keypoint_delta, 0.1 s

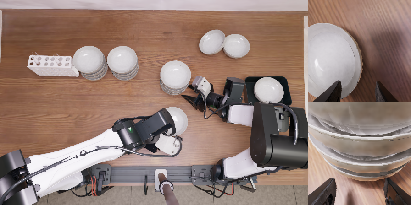R 143 742 262, -76 45 46, 52 2 85, 50. L 36 699 83, 42 90 12, -39 29 -87, 37. Camera 785, 1 96 28, 100 -1 0

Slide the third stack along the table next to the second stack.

R481500516499501501507501507 L500500500498501496502499504
